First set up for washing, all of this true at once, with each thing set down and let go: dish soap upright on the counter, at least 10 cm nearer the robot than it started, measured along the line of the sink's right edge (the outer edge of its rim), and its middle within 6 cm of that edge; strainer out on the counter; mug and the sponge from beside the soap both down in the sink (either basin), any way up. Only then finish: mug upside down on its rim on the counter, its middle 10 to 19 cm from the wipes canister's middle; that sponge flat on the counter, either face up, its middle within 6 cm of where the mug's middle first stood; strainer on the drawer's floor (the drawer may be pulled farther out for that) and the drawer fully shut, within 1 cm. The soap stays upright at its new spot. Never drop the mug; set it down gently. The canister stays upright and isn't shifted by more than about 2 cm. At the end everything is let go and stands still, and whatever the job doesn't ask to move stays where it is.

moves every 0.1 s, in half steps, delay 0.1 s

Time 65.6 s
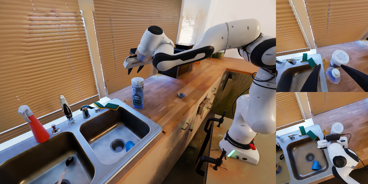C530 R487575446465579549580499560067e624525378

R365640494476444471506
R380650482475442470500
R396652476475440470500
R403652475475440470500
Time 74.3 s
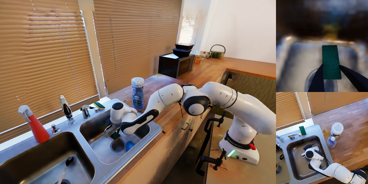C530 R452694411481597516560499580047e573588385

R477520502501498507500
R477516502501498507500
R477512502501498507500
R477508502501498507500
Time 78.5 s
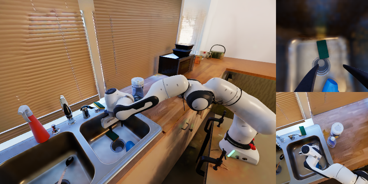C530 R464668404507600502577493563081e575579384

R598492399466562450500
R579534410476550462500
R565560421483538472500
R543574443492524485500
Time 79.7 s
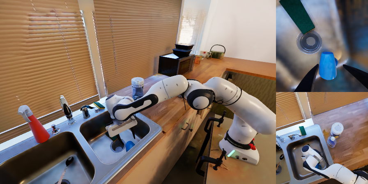C530 R483678385530593479589480541081e575578384

R496496498
hold
hold
hold
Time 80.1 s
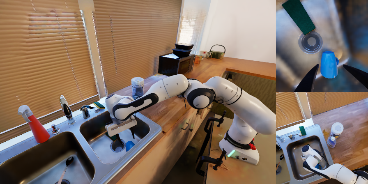C530 R482677385529593479590481538081e575578384

hold
hold
hold
hold
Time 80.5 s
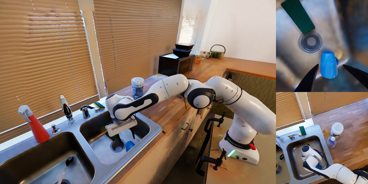C530 R482678385529593479590481538081e575578384

R502514496503496495500
R504528491505494489500
R508544488507492486500
R510558489510492485500
R507564490510494489500
R507564495508496493500
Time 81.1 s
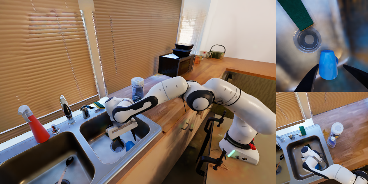C530 R485683382535592480588475540081e574581383

R507552499506496496500
R502544505507496499500
R499534506506496501500
R502530505507496499500
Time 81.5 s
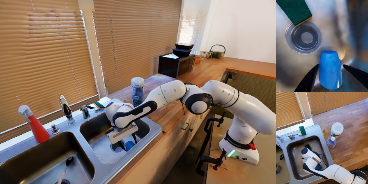C530 R487688381536591480588474540081e573584383

R499524506507496499500
R499520506507496499500
R497518507506496501500
R497516507506496501500
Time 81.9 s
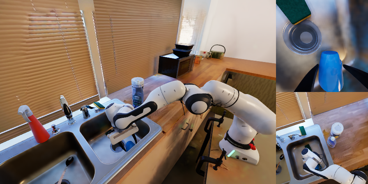C530 R487689381536591480588474540081e573584383

R497516507506496501474
R497514507507496499474
R497512505505496498482
R497512505505498498482
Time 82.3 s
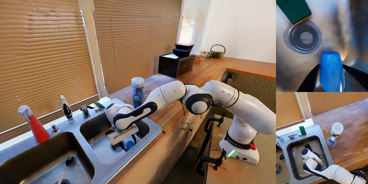C530 R487690381536591481588474540074e573584382

R497512505504498500482
R497512505
R497512505
R497512505
R497512505
R499512506
R499512506
R499512506
R499512506
R499486506
R497458505
R497398510500498500490
R494340513497496501490
R498282517488492501490
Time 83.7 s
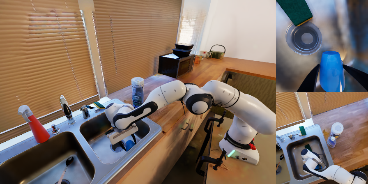C530 R486687381535592483587474541074e574582382

R500248518480488504490
R506240521465482512490
R510246516453478519490
R519254516445472531490
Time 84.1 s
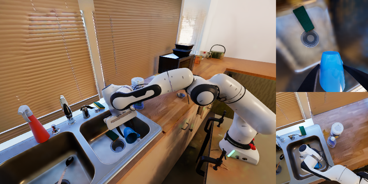C530 R485654385533592479586480547074e578570384

R525260517441470540490
R545266517443468553490
R567268517447468559490
R604296524458470568490
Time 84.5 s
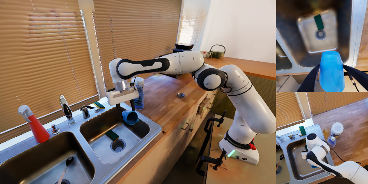C530 R485620389518590459579512560074e589554391

R630324530466474575490
R662372545478478583490
R687410559486482589490
R689436583500488596490
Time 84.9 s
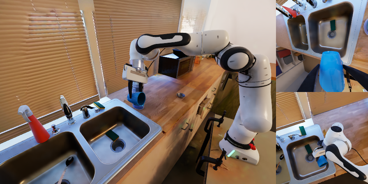C530 R498594398492583444558550565074e613532390

R681444599509496600490
R654446617523502604490
R629442625531506606490
R597458634541512602490
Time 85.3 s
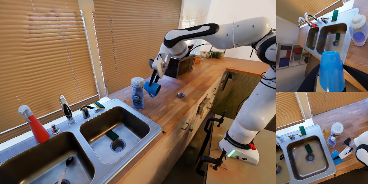C530 R522586416456572446525568569074e640520375

R576476637548516599490
R553506630553520588490
R537530620556522578490
R522548602558524568490
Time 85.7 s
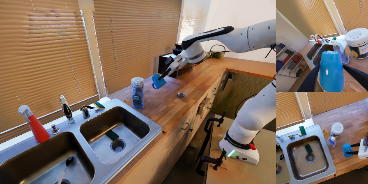C530 R535587441419549469499553585074e652519367

R513554588557526561490
R505562582557528552490
R500568582555528547490
R492586590553528541490
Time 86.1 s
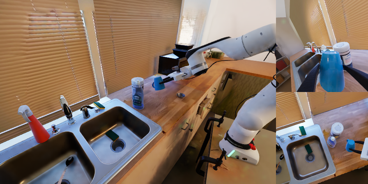C530 R538597452406532490500530595074e652519369

R489604597551530536490
R483612594543524530490
R481614591534520526490
R480592577524512518490
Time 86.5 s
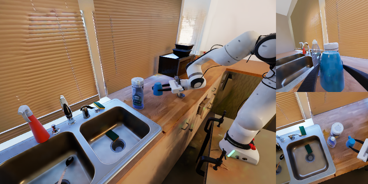C530 R538615462402518509511508599074e643520381

R480568568517508515490
R480542555512506512490
R481524544510504512490
R485506535510504512490
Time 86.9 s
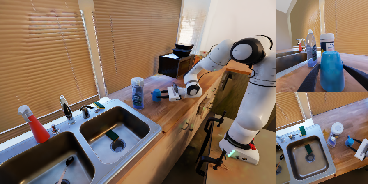C530 R538632468402515513513503599074e632525395

R487494531507504512490
R490486531507504512490
R491482529507506512490
R491482529508506511490
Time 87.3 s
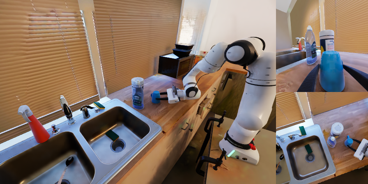C530 R537636468402514513513503599074e629527399

R491484527508504511490
R490486526508504511490
R490490526508504511490
R492494525506504510490
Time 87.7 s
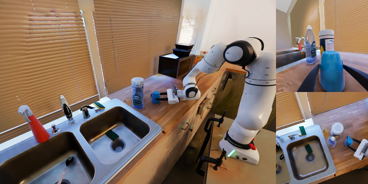C530 R537637469402514513513502599074e629528400

R492498525506504510490
R492500525505504509490
R492504525505504507490
R492504525505504507490
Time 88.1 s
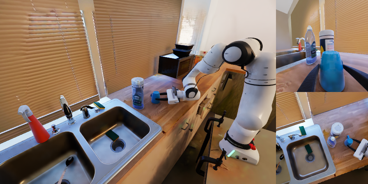C530 R537637469402512513513502599074e628528401

R495504524506506505490
R495504524506506505490
R496504522505506504490
R496504522505504504490
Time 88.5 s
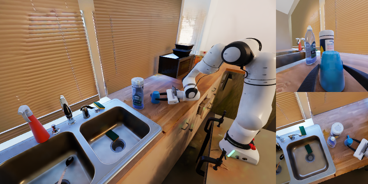C530 R536637469401511513513501599074e628529401

R496504522505504504490
R497504521503504504490
R497504516
R499504511
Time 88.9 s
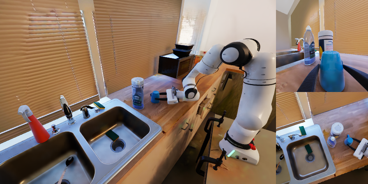C530 R536637471402509514515501599074e627530402

R500504504
hold
R501504498
R501504498
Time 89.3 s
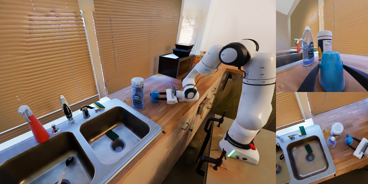C530 R536637472402509515515501599074e627530403

R501504498501500498514
R501504498501500498509
R501504498501500498507
R499496497
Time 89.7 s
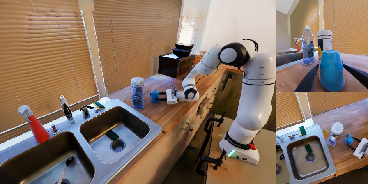C530 R536639472402509515515500599081e626530403

R496488498
R496484498
R521478494
R546472491
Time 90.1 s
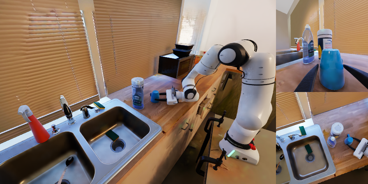C530 R536639472402509515515500599081e626531404

R581462484
R609452473
R618426455
R614400435
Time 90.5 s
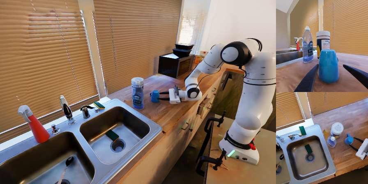C530 R547636474402511517517498599081e632527400

R596368402489492504500
R583346374484486501500
R557346350472474493500
R540352335464466487500
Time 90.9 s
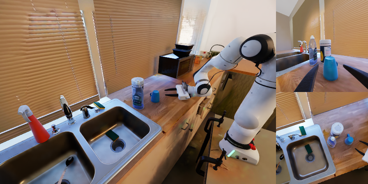C530 R557620463401512510510504599081e646521383

R511380332453460477500
R489412335448456470500
R461446341445456458500
R443472348445454449500
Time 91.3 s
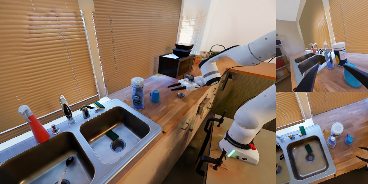C530 R557603441404523485491527596081e659520362

R423486356448456437500
R411490363451458432500
R396494370459464424500
R389500375465468421500
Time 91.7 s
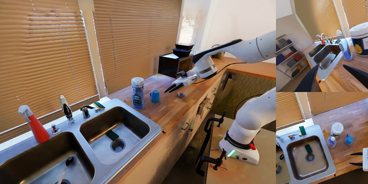C530 R546600422418542461486550585081e659521357

R379508388474476416500
R370512401482480413500
R359516420494488417500
R349518436503494421500
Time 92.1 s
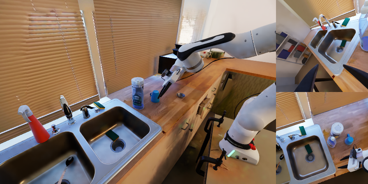C530 R529599403446566448500562578081e651520362

R340528458513502426500
R332536474522508431500
R325560493531516440496
R319580506539522448500
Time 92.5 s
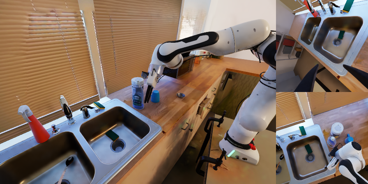C530 R509602393474585455521551583081e633522375

R327610523546528460500
R336632531551532469500
R354652540553534483500
R369662545554536495500
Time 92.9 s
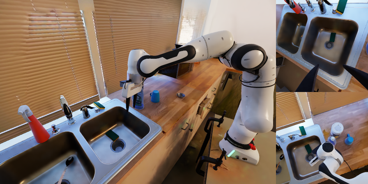C530 R485617394488597479540524588078e610533385

R388668548550534507500
R400666549547530514500
R412666548538524514500
R418666549531520515500
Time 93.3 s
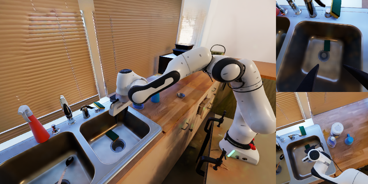C530 R468642399483598504554506584078e594546385

R423668549522512509500
R425668550515508505500
R432656545513504502500
R438642541511504501500
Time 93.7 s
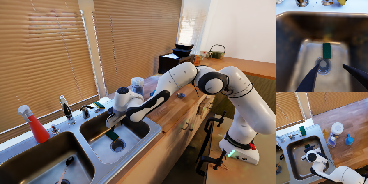C530 R458670405479597512559503581078e582563385

R452612530511502501500
R463586522511502501500
R473548514511500501500
R482522509511500501500
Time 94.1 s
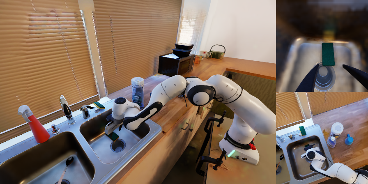C530 R454685408478597512559503580078e576576387

R488504507511500501500
R492498507512500499500
R496500509510500498500
R498502508510500498500
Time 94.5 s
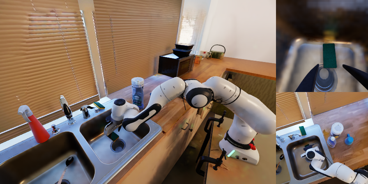C530 R452686408477597512559504580078e575579387

R499504506508500497500
R501506503505502498500
R501506503
R504504502
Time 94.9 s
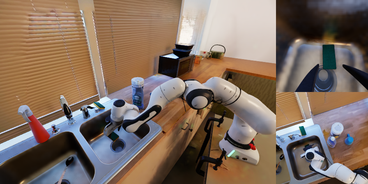C530 R452686409477596516559500580078e575579386

R503500504
R503498504
hold
hold
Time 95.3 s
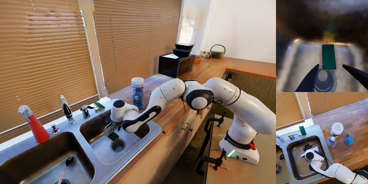C530 R452687409478596517560500580078e575580385

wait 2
R500512500
R498524499498502499500
R497534501
R495538502
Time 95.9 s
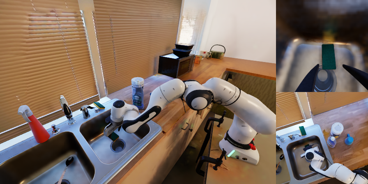C530 R452688409479596517560500580078e575581385

R490538502
R490534502
R488528501
R488522501
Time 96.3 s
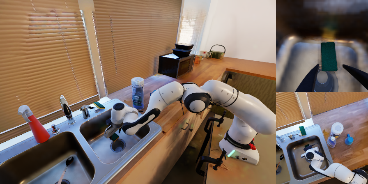C530 R452693410479597516561499580078e574585386

R489518499
R489514499
R492508498
R493504497
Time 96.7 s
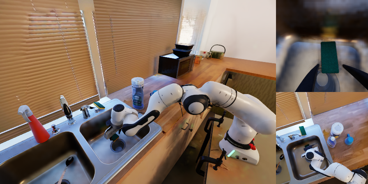C530 R452696410479597516561500579078e573588386

R493502497
R493500497
R493502497501500503495
R495502496501500503495
R495502496501500503492
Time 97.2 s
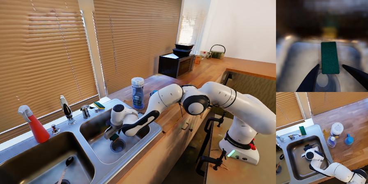C530 R451696410479596516561500579075e573588386

R496502498501500503492
R496500500501500503492
R496500503499500502492
R499500502500500500492
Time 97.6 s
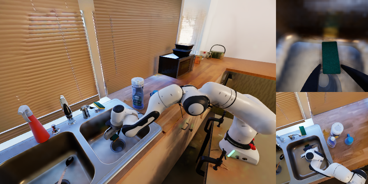C530 R451696409479596517560500580062e573589385

R499500502500500500492
R500500500500500500492
R500500500500500500492
R501500498500500500492
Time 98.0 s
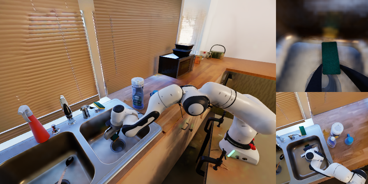C530 R451696410478596517561499580053e573589385

R501500498500500500492
R501500498498500499492
R501500498498500499492
R500500500498500499495
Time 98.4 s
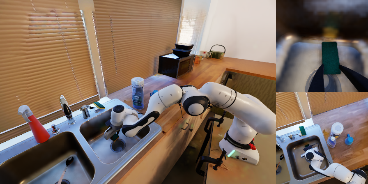C530 R451696410478596517561500580047e573589385

R500500500498500499495
R500500500498500499506
hold
hold
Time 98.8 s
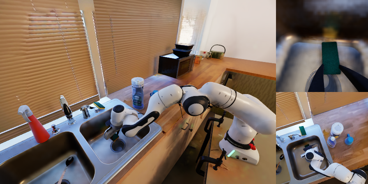C530 R451696410478596517561500580047e573589385

hold
R503476499
R503452499
R516418490
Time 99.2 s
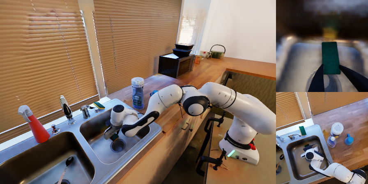C530 R450695410478596517561501579047e573587385

R532390480
R563358462
R593338445499500493500
R623328435499500493500
